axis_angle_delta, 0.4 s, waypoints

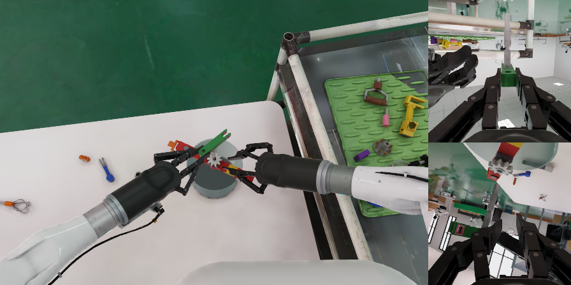R 522 -37 247, 31 80 -51, -95 19 -26, 20. L 540 28 268, 64 -72 -27, 74 67 0, 18. Camera 235 -3 1037, 40 1 -92, 2 -100 0

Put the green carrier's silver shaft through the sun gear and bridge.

right rotation: -0.31 -0.54 -0.78 0.1; gripper: 2.1
left position: 0.0 -0.3 -1.0; rotation: -0.39 -0.33 -0.86 0.4; gripper: 0.0
